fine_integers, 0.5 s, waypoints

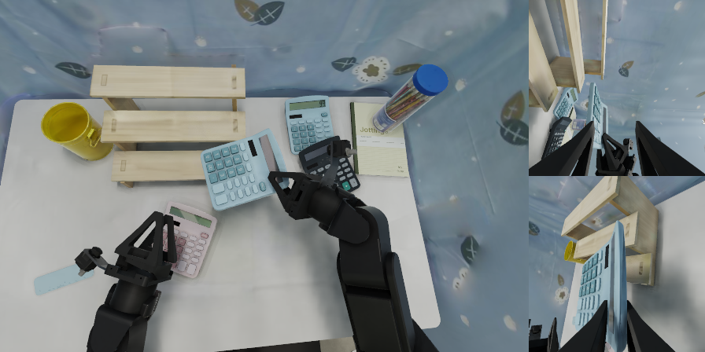R 421 -100 191, 61 62 -49, 10 -68 -73, 17. L 358 100 203, 93 -36 4, 0 11 99, 41. Camera 296 -26 663, 26 -10 -96, -9 -99 8
42061,-10023,19124,-21792,2238,-8068,1693,35784,9969,20347,12669,9682,8689,4095

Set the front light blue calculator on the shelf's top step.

42481,-3305,21939,-21660,3199,-9195,0,35778,9960,20375,12670,9660,8697,4192
